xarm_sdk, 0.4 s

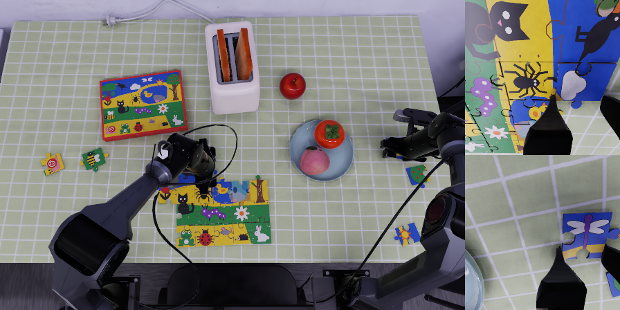R 355 -474 11, 0 0 -100, -19 -98 0, 49. L 318 52 15, 0 -20 -98, 100 2 -1, 55. Camera 149 -3 848, 25 -1 -97, -2 -100 0
right.set_servo_cartesian([354.6, -474.5, 11.3, -180.0, 0.1, -11.2])
right.set_gripper_position(418)
left.set_servo_cartesian([317.7, 51.8, 14.9, -179.5, 11.6, 91.0])
left.set_gripper_position(472)

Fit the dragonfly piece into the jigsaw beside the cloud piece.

right.set_servo_cartesian([354.4, -474.4, 11.3, -179.9, 0.1, -11.2])
right.set_gripper_position(363)
left.set_servo_cartesian([319.6, 50.2, 17.1, -179.6, 11.7, 91.1])
left.set_gripper_position(414)
